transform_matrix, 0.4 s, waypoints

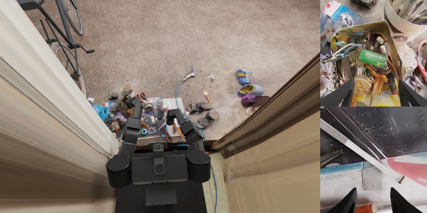R 481 -117 29, 0 1 -100, 99 -10 0, 43. L 643 232 135, 45 36 -81, 63 -78 1, 60. Camera -134 7 1438, 49 -3 -87, -5 -100 0
right matrix: 0.105 0.995 0.003 0.481 0.994 -0.105 0.013 -0.117 0.014 0.002 -1.000 0.029; gripper: 0.043
left matrix: 0.630 0.630 0.454 0.643 0.515 -0.777 0.363 0.232 0.581 0.005 -0.814 0.135; gripper: 0.060

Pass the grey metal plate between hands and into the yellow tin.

right matrix: 0.097 0.995 -0.003 0.480 0.995 -0.097 0.006 -0.114 0.006 -0.003 -1.000 0.023
left matrix: 0.631 0.630 0.454 0.643 0.515 -0.777 0.362 0.232 0.581 0.005 -0.814 0.135
